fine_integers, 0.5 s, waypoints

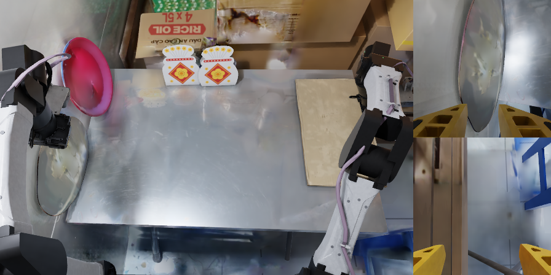R 479 -490 16, -1 -49 -87, -100 1 1, 61. L 294 336 231, 15 29 -95, -3 -95 -30, 25. Camera -12 -27 825, 46 4 -89, 1 -100 -4
47898,-48961,1595,19213,-19358,5013,6107,29413,33567,23083,-28345,706,-2081,2458

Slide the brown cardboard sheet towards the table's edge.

47768,-48036,1459,19230,-19306,4933,6090,29418,33574,23107,-28341,687,-2094,2550
